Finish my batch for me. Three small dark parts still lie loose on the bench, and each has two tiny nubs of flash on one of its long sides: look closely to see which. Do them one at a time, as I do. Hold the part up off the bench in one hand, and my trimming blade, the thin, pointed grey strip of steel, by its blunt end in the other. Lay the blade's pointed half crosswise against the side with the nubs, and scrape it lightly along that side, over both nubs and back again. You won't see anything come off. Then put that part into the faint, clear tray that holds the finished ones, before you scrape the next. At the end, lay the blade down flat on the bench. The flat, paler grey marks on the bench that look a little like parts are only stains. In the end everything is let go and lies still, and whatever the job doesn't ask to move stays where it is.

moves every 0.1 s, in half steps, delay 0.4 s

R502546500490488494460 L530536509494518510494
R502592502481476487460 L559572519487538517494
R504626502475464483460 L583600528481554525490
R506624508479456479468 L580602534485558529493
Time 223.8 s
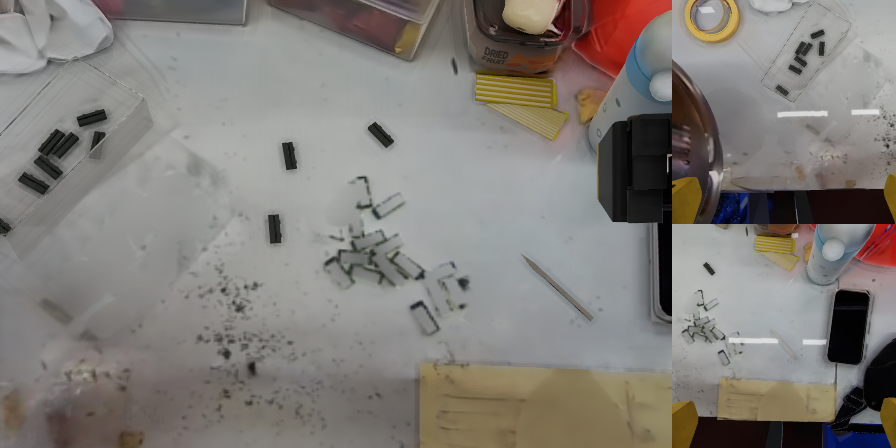C566 R567638321500589545600498504094 L433640322502590544600498499094

R505618516483452481478 L574600542487558529490
R505622522483448481493 L572604544487558527494
R505626522483448483500 L574606546487560525491
R505628522481446485500 L576606544487562523493
R505626520481446487500 L580606542487564521490
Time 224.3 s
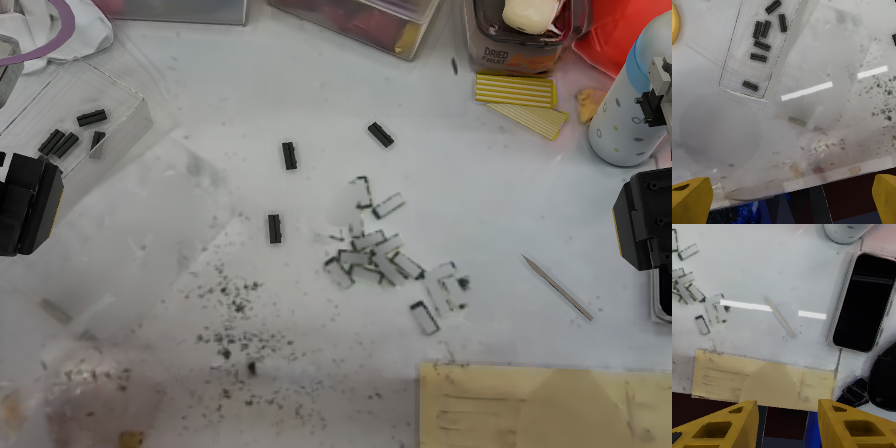C566 R568659319500596528598495519027 L448655324505595532595505469081

R505626520481444489500 L580606540487566519493
R503628518480444493500 L582608538485568515491
R505630518480446495500 L582608536483570513494
R503586516488460495500 L586604538483572511490
R499542514496472498500 L594594543484574507493
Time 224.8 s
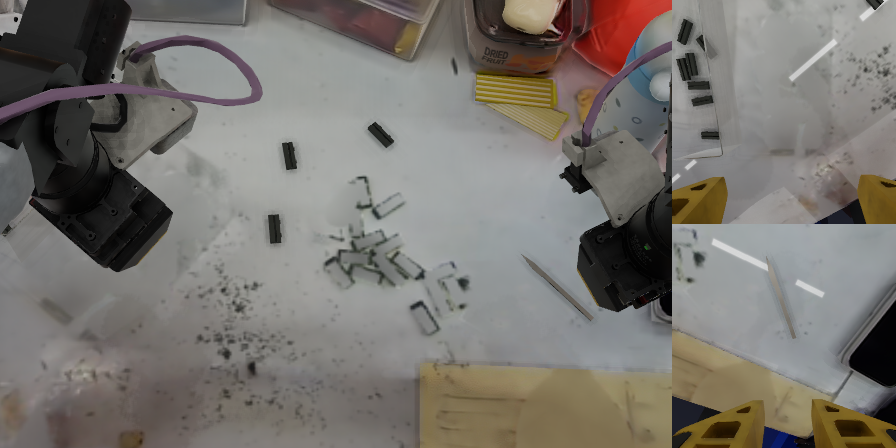C566 R569687320500600509588495548024 L465677330502598518573510433066

R497504512504484498500 L606576547486574503490
R496496506502490500500 L616564544484572501494
R496496500500492500500 L581538524486552499500
R494496496498494500500 L540518502488530499500
R496496496 L501504480488514501500
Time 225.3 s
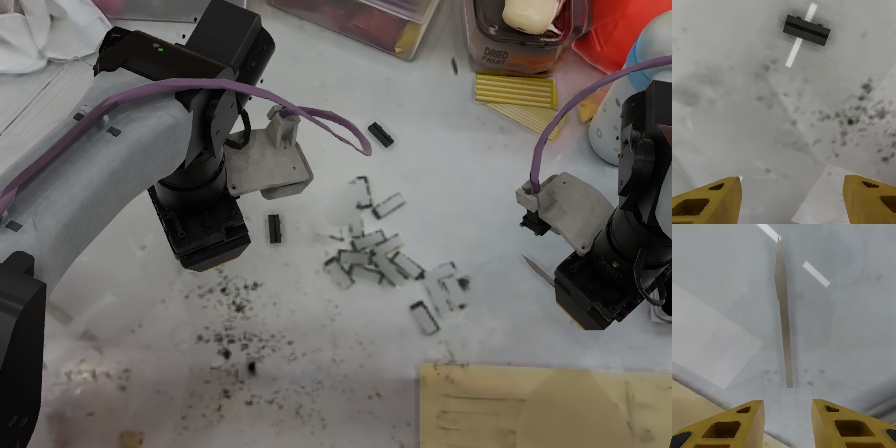C566 R570706322501600499575500567024 L483700337498600504536504407051

R496496496 L491498484490506501500
R498496496 L493498488490504499500
R498496496 L493498488492502500500
L494498492494500500500
L498500494
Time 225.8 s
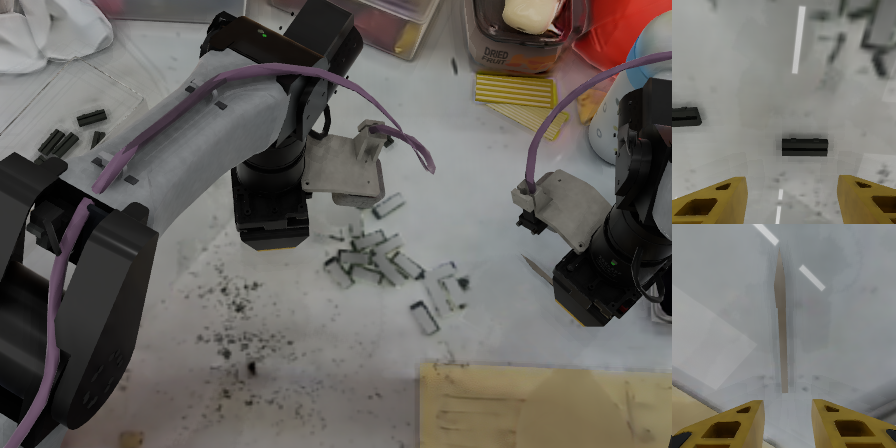C566 R570706323502600500572499569024 L496707343499600502511502401046

R500496502
R502496504
R502496504
R502496504
R502498504
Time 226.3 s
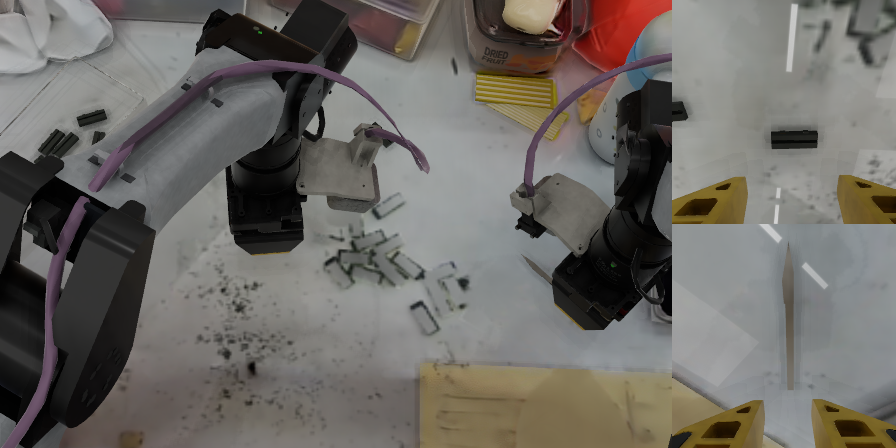C566 R569706322502600498572500570024 L495707341499600498509498400046

R500498504
hold
R502512502 L502512500
R504524500502498500500 L504522500
R504532500 L506530500
R502534494 L504532496
R502536490 L500536492
R502538490 L499536490
R502538490 L498532492
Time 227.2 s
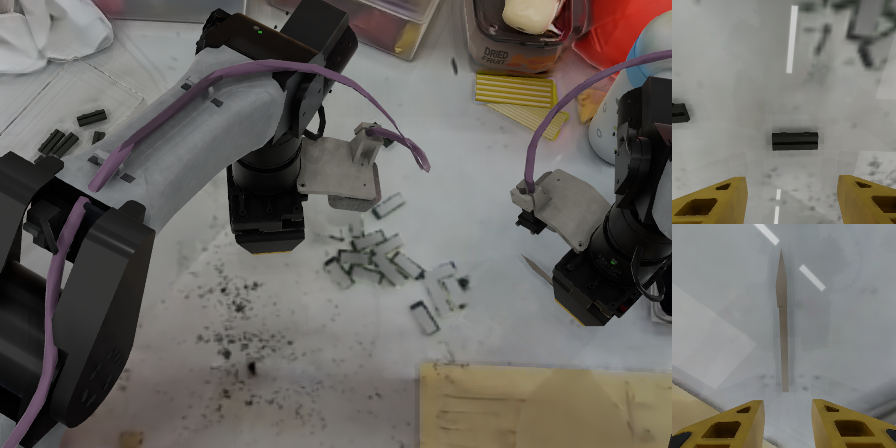C566 R570706323502600500572499570024 L496707342500600499509499400046

R503540488494500502500 L500532492
R501544488494500502500 L500532492
R501544486492500502500 L499532490
R501538486492500502500 L499528490
R501532486494500502500 L499524490
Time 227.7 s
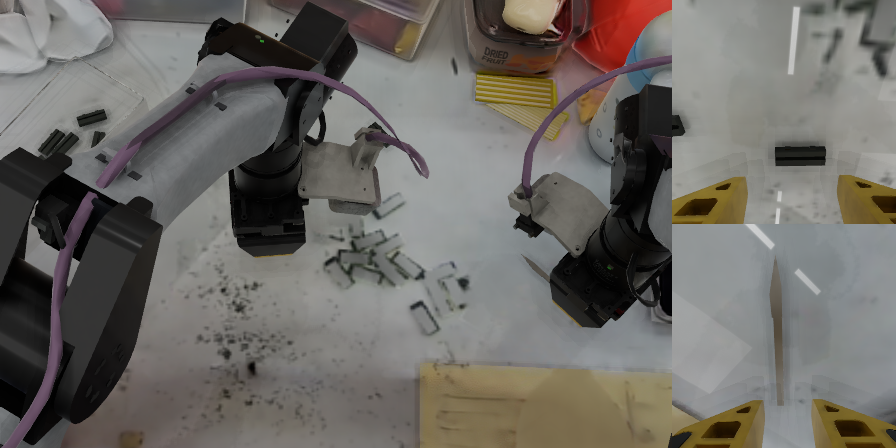C566 R570708324502600503571497570024 L496710342500600499509499400046

R501528486494500502500 L498520492
R501526484492500502500 L499518490
R501524484492500502500 L499518490
R501524484492500502500 L499518490
R501522486494500502500 L497516490
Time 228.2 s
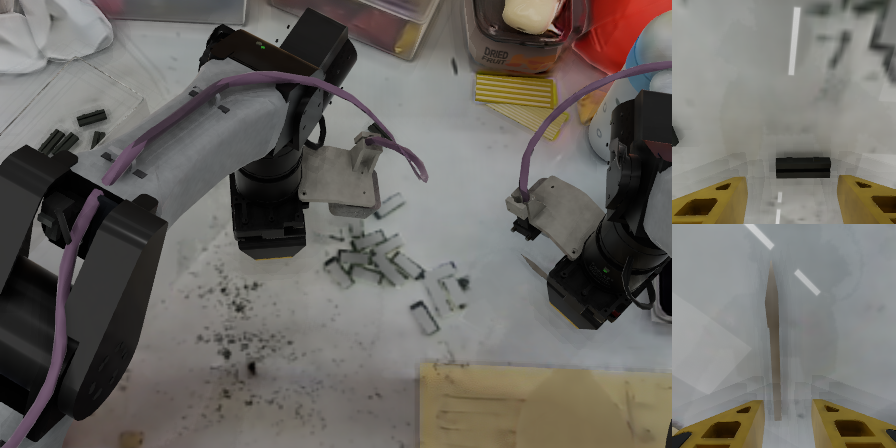C566 R570711324502600503571496570024 L496712342500600500509500400046

R501514490 L496510494
R500506498 L498504498
hold
hold
R502502500500500500476 L502500502500500500460
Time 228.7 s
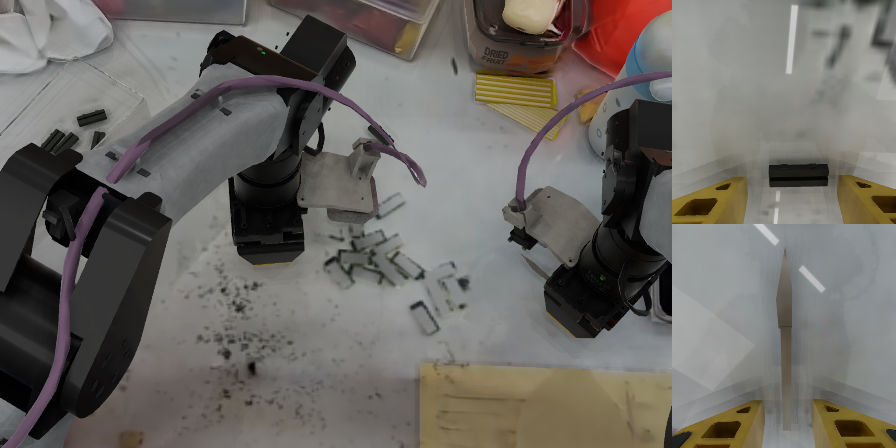C566 R570714322502600500571499571024 L495714341499600498510498400046

R502502500500502500476 L502500502500500500460
R500502496498500502492 L500500500500500500474
L500500500500500500473
R498502496 L500500500500500500474
hold
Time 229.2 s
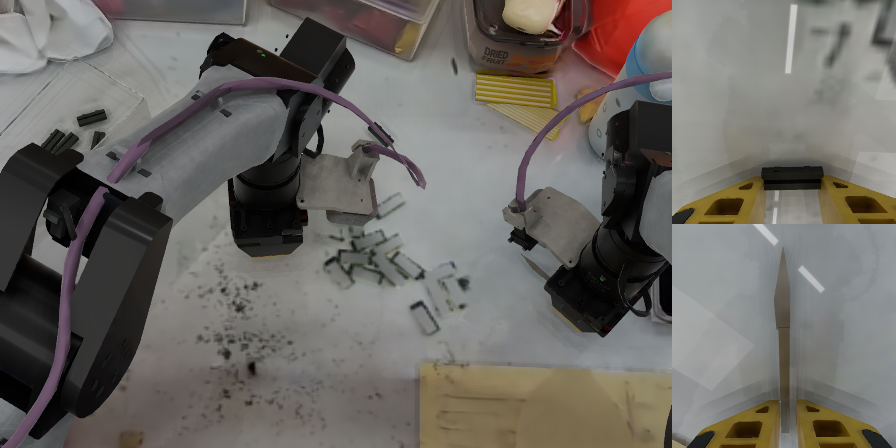C566 R570714323502600500571498571006 L495715341499600498510498401027

R474474497503496512497 L494464494498506494490
R448446495511490525497 L489428489495512490490
R404440497522480545497 L475402473491528474490
R374438502535472558497 L462376462490542459490
R348452502545466568497 L452364456495552446490
R339458508550466573497 L451372443493560442490
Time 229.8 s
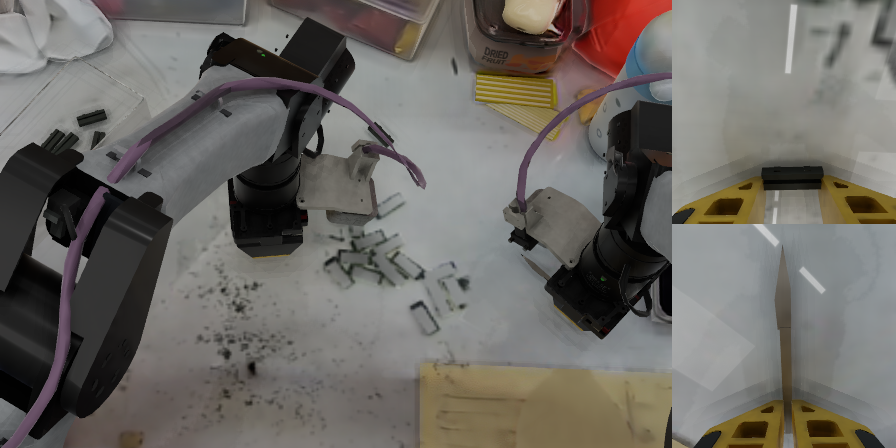C566 R569714322500600500571500571004 L495714341499600497509497400027

R337456518558468573497 L457386432495564440490
R336446530564470575497 L464394426495566438490
R338438538572472576497 L481420439496552452490
R340432544574476576497 L498444454500536468490
R342426544578480574497 L512464469501522480490
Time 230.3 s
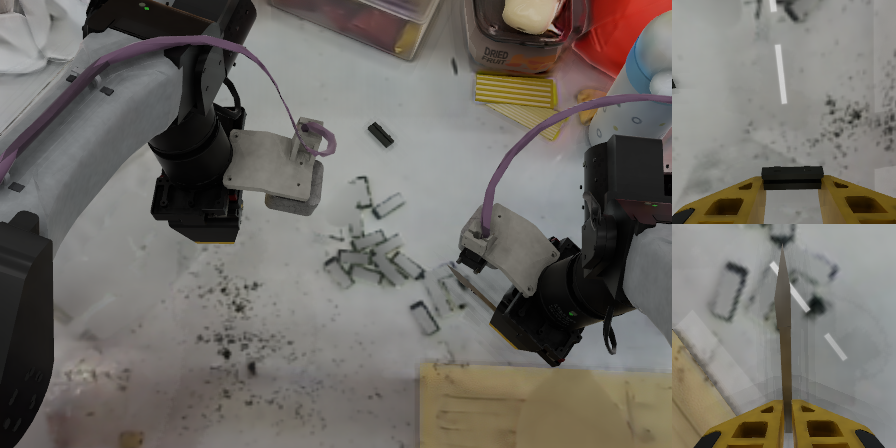C566 R547709317466593512558510581004 L486696336522597490487493401027

R343414548580484574497 L513470477503514486490
R347408552582488576497 L509472480502510490490
R341402552586490578497 L507472482500506492490
R347398554581492568497 L505476484500504494490
R349390556575494560497 L504484490
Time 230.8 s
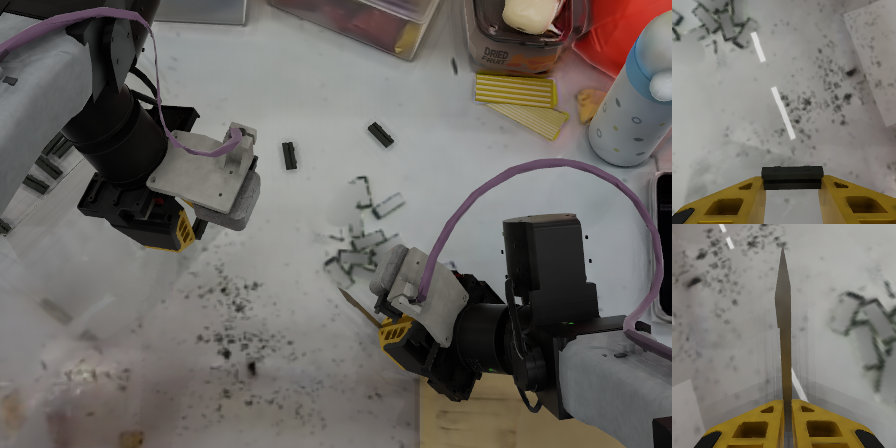C566 R520709315431567529541503591003 L481687331538590481465495406027

R379390548564498549497 L502494494
R418392544552502541497
R458396548542508532497
R480414541531508526497
R489438529521506517497
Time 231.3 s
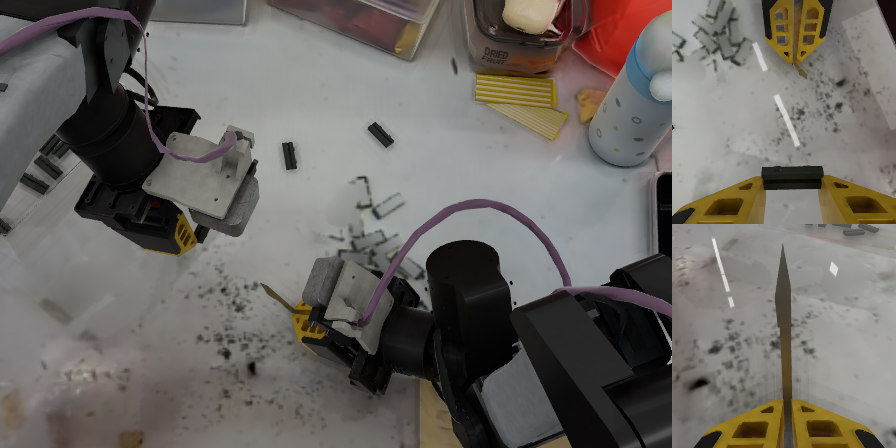C566 R499709319416541535535490593004 L482684328542589480462498408027

R491450522517504515497
R491456520515504513497
R491462516513502511497
R493474512510502506497
R498486506
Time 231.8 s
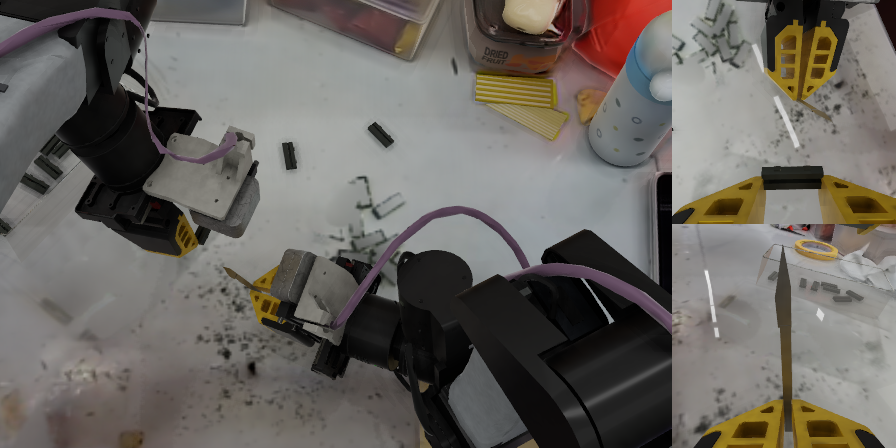C566 R492701322413526541537481591004 L482684328542589480462497408027

R498494500
hold
hold
hold
hold
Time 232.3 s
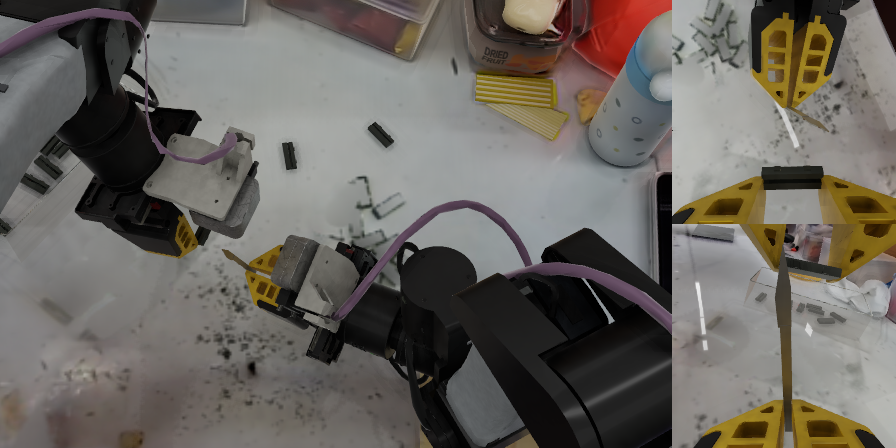C566 R492696325412519544540477589004 L482684328542589480462497408027

L504500500502502500490
L510500497502504500490
L510500497
L512500495500504500490
L512498495502506500490
L510498497
L512498495
L512498495500504502490
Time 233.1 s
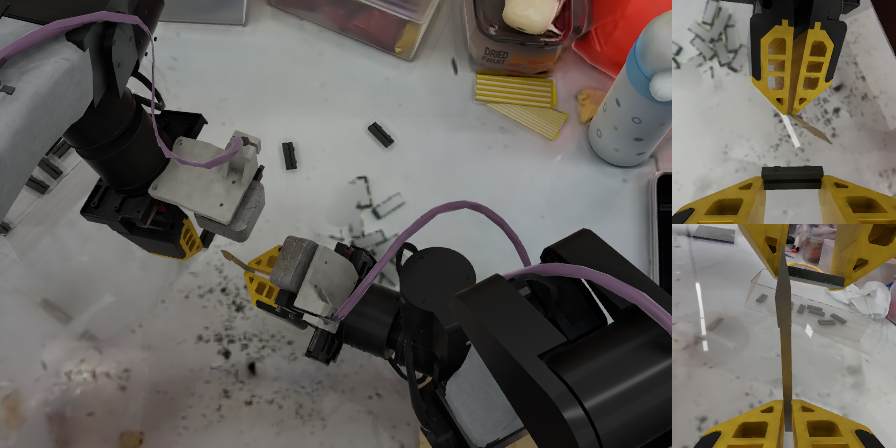C566 R491696325412519544539477589004 L483684328541589479460497408027

L510498497
L510498497502504500490
L508498498
L508498498502504500490
L508498496
